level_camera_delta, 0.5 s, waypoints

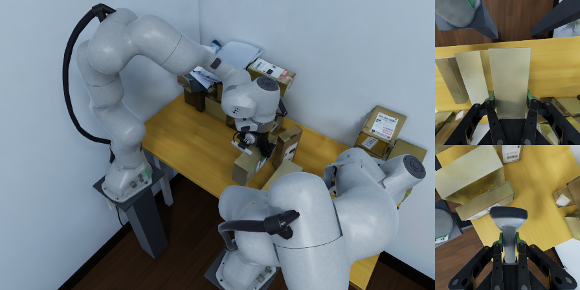R 452 943 557, -16 95 28, 88 0 48, 32. L 146 908 733, -2 100 1, -79 -2 62, 67. Camera 1113, 0 76 65, 100 0 0

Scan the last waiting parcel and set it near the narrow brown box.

R528586480491528496469 L501550496500497498460
